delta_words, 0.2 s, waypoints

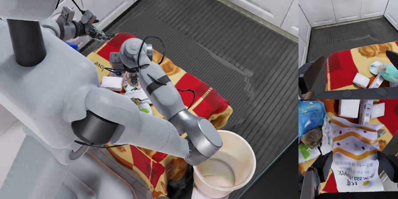R -60 1127 787, -1 92 39, -3 -39 92, 76. L -175 1041 958, 61 57 55, 67 -1 -74, 100. Camera 1810, 0 86 51, 100 0 0

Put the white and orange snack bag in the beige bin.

R left 1 up 3 away 1 tipaway 0 close 8
